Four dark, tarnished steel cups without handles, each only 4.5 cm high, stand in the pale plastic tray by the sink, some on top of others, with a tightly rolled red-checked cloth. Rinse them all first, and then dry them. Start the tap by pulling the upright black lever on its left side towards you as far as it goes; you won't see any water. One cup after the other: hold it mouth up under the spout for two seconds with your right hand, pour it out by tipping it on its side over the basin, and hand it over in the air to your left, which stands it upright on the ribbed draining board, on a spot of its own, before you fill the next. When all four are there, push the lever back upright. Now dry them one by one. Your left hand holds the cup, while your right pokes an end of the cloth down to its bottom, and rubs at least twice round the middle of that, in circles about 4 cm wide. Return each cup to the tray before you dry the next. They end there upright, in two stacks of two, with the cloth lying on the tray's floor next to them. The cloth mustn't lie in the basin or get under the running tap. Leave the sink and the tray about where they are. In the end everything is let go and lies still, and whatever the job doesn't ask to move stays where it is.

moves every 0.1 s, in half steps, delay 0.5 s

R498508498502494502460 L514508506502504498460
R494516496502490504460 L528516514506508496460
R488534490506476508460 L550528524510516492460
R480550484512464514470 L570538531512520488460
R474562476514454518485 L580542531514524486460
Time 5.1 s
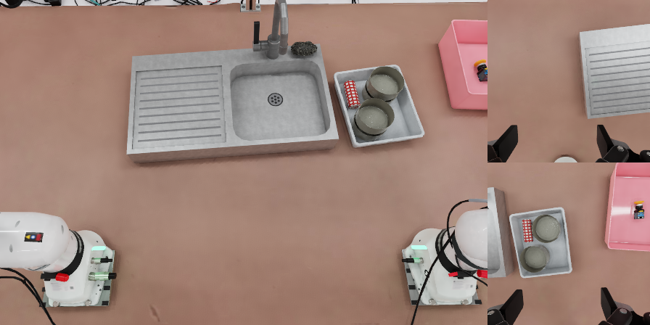C569 R647640402496600500600504502088e639586284 L381634402501600496600499496088e374586288

R472566464516450520495 L584544531516526484460
R470566456518450522500 L584544531516526484468
R468564454520448522500 L582542531516526484482
R466562454520448522500 L582540529516526486493
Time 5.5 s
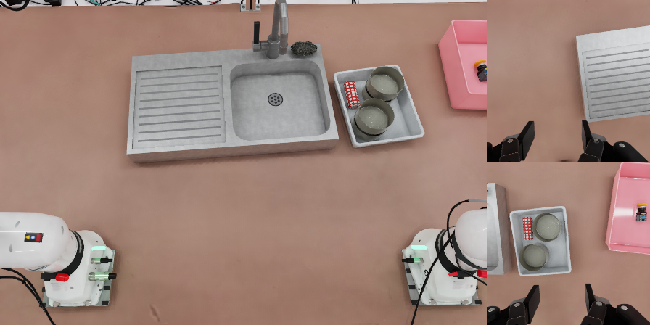C569 R646644402495600500599505511047e639586283 L385637406503600500600497491047e375586288

R464562456520448522500 L582540531516526486500
R464562458520450522500 L582540533516526486500
R464562462520450522500 L584542535516526484500
R464562462518450522500 L582542537516526484500
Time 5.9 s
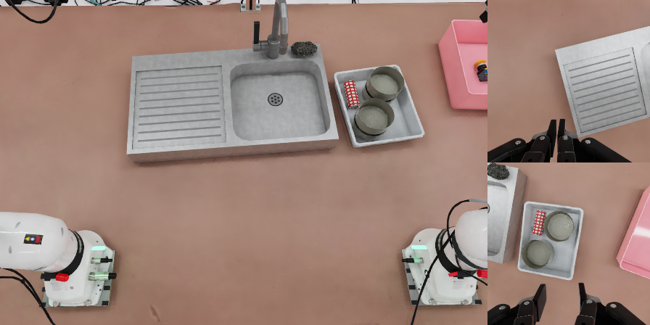C569 R643656399484599503591514539042e639586278 L399645412511599507597490477000e375586288

R464560464518448522500 L582544537514524484500
R464558464520448522500 L582544537514524486500
R466558468520450524500 L584542539516524486500
R466558468520450524500 L586542539516526484500
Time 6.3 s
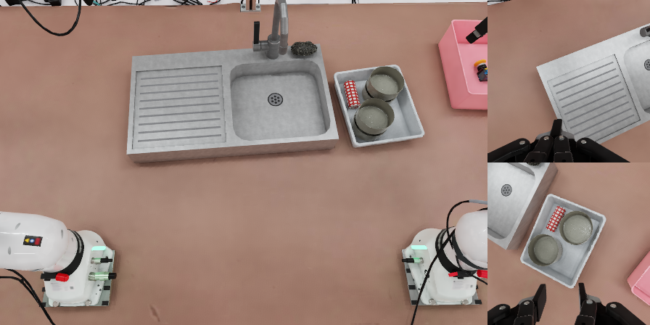C569 R639666395475597504578518560042e640586275 L409650416518598512593487466000e376587288

R466560470520450522500 L586540539516526484500
R466562474518450522500 L584540539516526484500
R466564478518450522500 L584540541516526486500
R468568482518450522500 L584540541516526486500
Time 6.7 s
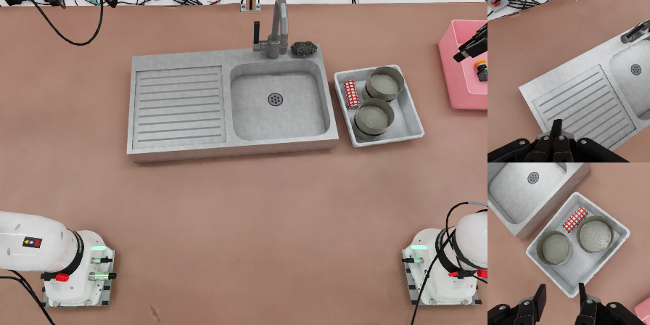C569 R635678390463593502554520582042e642586274 L422658422527595517586484453000e378587292

R470572486516450520500 L584540541516524484500
R472574486516450520500 L586540543516524484500
R470572486516450520500 L584540543516524484500
R470572486516450520500 L586538545516524486500
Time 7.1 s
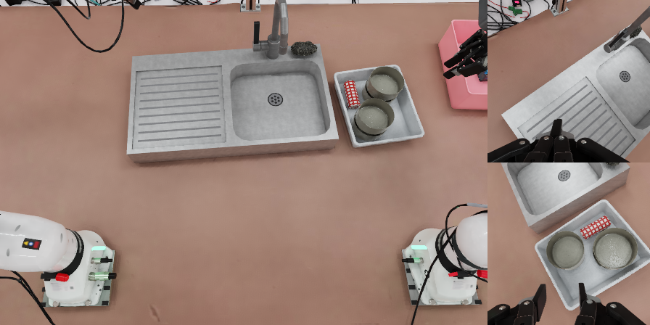C569 R631686385455589498532518593042e643586275 L432663426535591520579482442000e379588296

R470572484516450520500 L588536547518526484500
R466576484514456520500 L590532551518526484500
R462578482512462518500 L590532553518526484500
R462574486508472514500 L590534553516524484500
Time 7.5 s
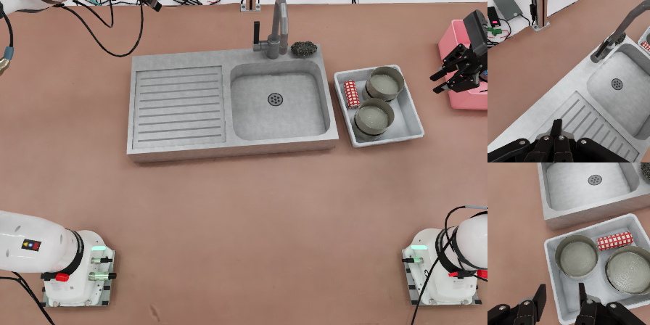C569 R628697381448585491504513599042e643586282 L444670431544587522571481432000e381590303

R462570488506480510500 L590534555516524484500
R466558494506488506500 L590534555518524482500
R470548498506494506500 L590534557518524482500
R472538498506496504500 L590532557518524482500
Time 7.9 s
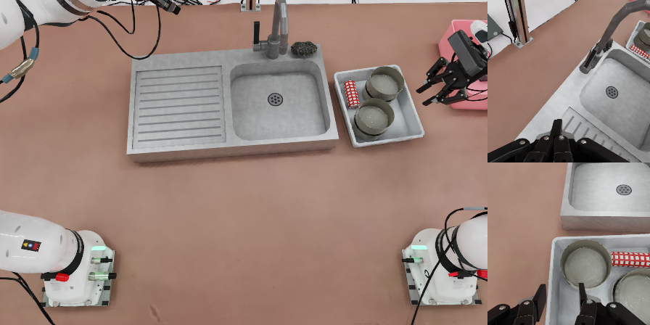C569 R624708378444581483479506598042e642587291 L455677435552582522560483422000e384594310

R476532500506498504500 L588532557516524482500
R476528500 L589530559518524482500
R476526500 L589530559518524480500
R482520500 L589530561518522480500
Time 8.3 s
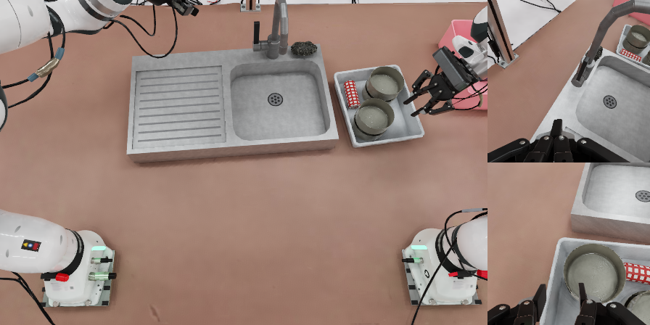C569 R620718375443579479470504595042e640589298 L467684440560577521549485414000e387599319

R486512502 L587530559516522480500
R490506504 L566516549512516482500
R490502506 L560512547512514484500
R490502506 L554506544512512484500
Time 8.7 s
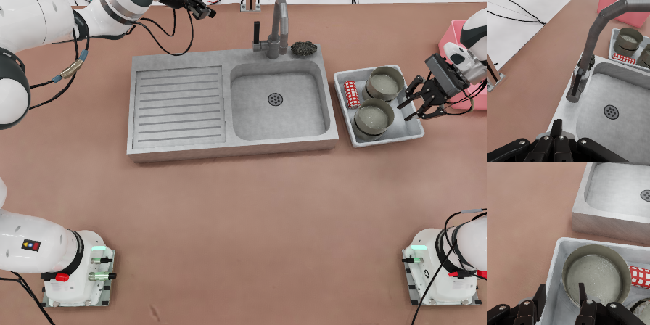C569 R617722375443579479469503595042e639590300 L479690445567572518537489408000e389607329

R490502506 L544498534510510486500
R492502502 L544500530508510486500
R496502500 L540500528508510488500
L534496524506510488500
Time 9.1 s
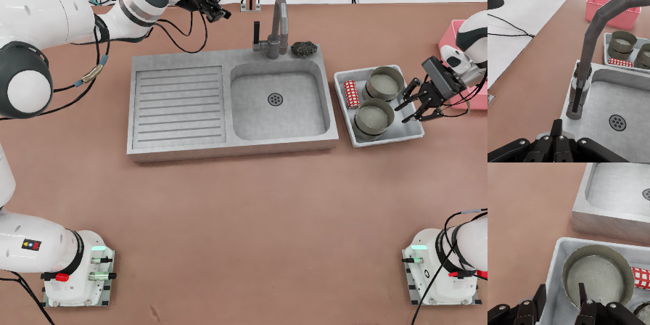C569 R617723374443579479469503595042e638590301 L489696450572567515527493404000e392616337

L534496520506508488500
L532496518504508490500
L532496516504508490500
L526494514504508492500
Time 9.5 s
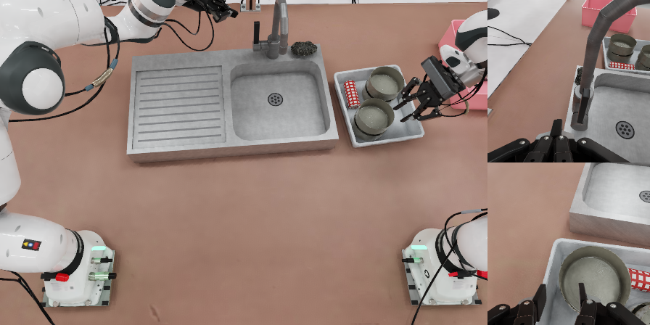C569 R616724375442579480469502595042e638590301 L493699453575564515523496403000e393622342

L526496514504508492500
L528496514504508492500
L528496514504508492500
L524496512504506494500
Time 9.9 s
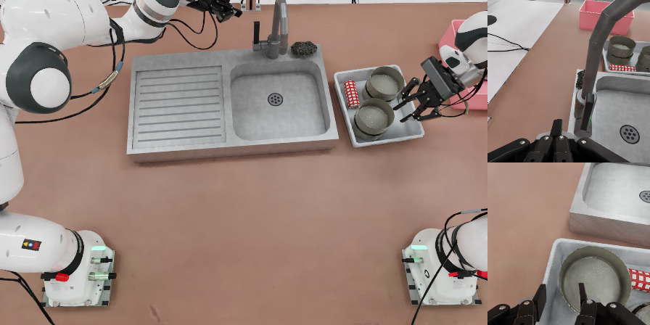C569 R616724375442579480469501595042e638590301 L496700455577562514520497402000e394625344

L520494510504504494500
L516492508504504496500
L514490508502504496500
L512488508502504496500
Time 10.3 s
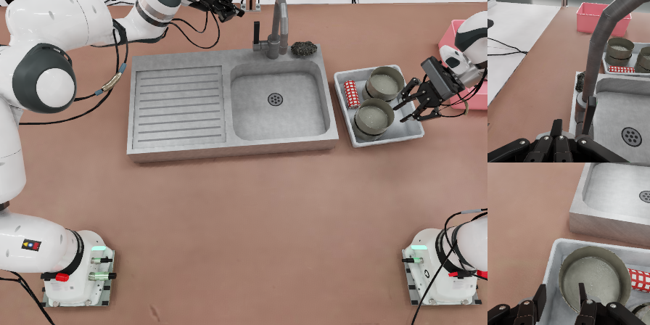C569 R616724375442579480470501595042e638590301 L498701456578561513518498402000e395628345

L512490506
L512492506
L512494504
L512494504
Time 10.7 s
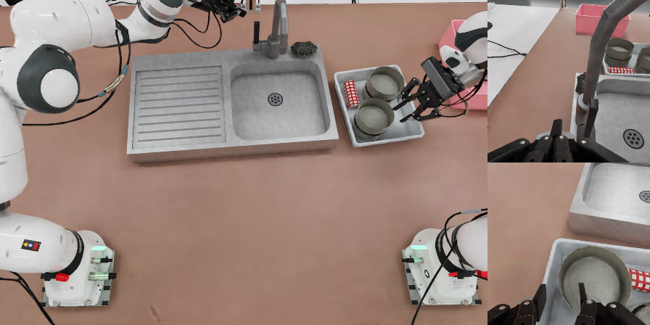C569 R616724375442579480470501595042e638590301 L499701457579560513517498401000e395630346

L512492504
L512492504
L512492504
L512492504
L512492504
L510494504
L506496504
L504500504
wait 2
